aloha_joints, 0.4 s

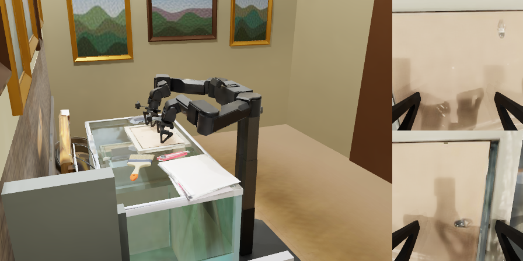R joints -91 36 85 -114 -113 -73 54, 564 -120 39, 30 20 -93, 7 -98 -18, 100. L joints 91 -33 -84 114 114 74 -54, 560 94 41, 29 -21 -93, -11 -98 19, 100. Torso joints 13. Base. Camera 1012 1805 714, -33 -88 -34, -94 35 0
[1.591, -0.569, -1.465, 1.986, 1.991, 1.300, -0.934, 1.00, -1.590, 0.630, 1.477, -1.987, -1.976, -1.276, 0.947, 1.00, 0.013, 0.000, 0.000, 0.000]

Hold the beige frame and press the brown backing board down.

[1.569, -0.552, -1.464, 1.998, 1.994, 1.328, -0.918, 0.99, -1.568, 0.628, 1.475, -1.996, -1.979, -1.282, 0.936, 0.99, 0.013, 0.000, 0.000, -0.001]
